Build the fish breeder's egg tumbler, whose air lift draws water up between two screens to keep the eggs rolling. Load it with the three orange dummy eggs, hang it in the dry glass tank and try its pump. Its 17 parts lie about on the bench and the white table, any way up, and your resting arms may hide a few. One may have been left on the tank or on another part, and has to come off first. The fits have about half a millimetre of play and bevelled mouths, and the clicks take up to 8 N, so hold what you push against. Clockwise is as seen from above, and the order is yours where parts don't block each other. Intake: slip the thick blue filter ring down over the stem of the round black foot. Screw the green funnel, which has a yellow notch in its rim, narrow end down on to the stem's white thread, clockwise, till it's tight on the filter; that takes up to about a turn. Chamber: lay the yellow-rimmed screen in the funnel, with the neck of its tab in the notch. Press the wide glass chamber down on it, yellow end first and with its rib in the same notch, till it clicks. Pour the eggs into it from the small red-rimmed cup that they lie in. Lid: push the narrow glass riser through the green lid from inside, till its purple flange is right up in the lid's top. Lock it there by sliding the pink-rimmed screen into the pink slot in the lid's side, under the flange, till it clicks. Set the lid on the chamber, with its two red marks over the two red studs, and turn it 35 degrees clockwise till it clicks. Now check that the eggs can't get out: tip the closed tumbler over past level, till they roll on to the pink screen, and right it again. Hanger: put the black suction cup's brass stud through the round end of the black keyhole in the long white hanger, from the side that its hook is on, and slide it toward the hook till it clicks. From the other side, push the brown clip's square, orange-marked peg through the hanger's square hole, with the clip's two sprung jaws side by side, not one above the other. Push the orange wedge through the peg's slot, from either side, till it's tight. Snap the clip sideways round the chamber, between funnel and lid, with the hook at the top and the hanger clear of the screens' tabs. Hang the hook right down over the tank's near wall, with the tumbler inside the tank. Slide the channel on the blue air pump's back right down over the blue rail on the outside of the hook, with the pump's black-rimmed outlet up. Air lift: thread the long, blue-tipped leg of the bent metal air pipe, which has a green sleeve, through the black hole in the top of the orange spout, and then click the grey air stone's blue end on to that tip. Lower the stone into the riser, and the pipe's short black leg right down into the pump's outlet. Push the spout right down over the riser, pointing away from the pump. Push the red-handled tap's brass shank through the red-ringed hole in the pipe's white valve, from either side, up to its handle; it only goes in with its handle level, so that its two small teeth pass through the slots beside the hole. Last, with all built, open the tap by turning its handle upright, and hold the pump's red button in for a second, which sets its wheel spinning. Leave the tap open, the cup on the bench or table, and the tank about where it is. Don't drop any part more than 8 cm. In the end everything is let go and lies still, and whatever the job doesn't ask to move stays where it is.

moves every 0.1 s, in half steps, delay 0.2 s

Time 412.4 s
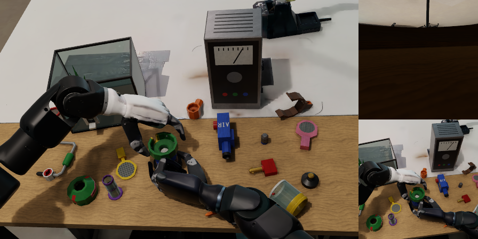C550 R470673360465522591407497465057e539650281 L466663364521587455592499539073e394637329

R503496501
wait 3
R504496495 L499494503
R505496488 L498486505
R514490475 L491470509499498498500
R520488465 L484456513e466460522
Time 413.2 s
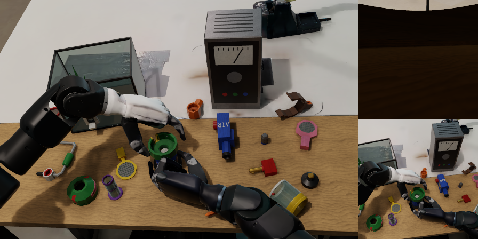C550 R470671359465522591407497465057e541649280 L466662364521587455592499539074e392636330

R531474465 L463452511501490493500e437466513
R541462470497502499500 L438454508503486492500
R547452482 L425468499500484491500
R551448494 L422484489497482490500
R547454500 L430492487497484490500
